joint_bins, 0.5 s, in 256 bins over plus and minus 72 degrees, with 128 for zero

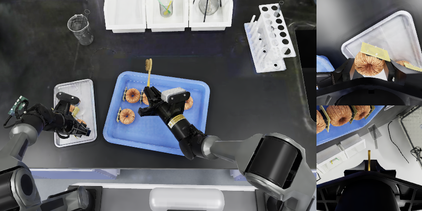R joints 59 113 -50 29 -53 18, 328 83 144, 80 58 -16, -43 74 51, 4. L joints 18 85 -36 -15 39 49, 239 339 50, 18 -12 -98, 34 94 -5, 53. Camera 2 4 856, 36 7 -93, 2 -100 -7

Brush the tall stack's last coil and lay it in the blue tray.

128 128 128 128 128 128 0 126 127 113 111 149 103 36
